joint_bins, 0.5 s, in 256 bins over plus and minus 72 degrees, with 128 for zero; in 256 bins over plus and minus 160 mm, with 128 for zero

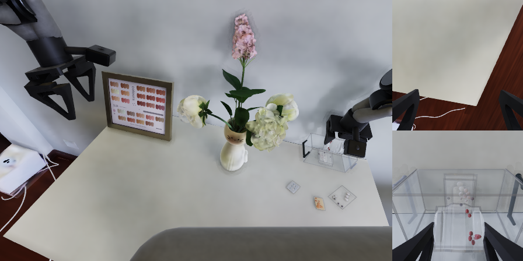R joints -66 52 -77 -58 -60 -53 -23, 479 -397 85, 8 -4 -100, 35 94 -2, 51. L joints -109 66 -100 -88 28 9 -87, 399 312 313, -21 -15 -97, -98 -2 22, 86. Torso joints 589. Base. Camera 65 61 575, 70 0 -72, 0 -100 0

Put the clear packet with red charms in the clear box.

135 124 130 133 123 131 132 203 128 128 128 128 128 128 128 244 128 128 128 128
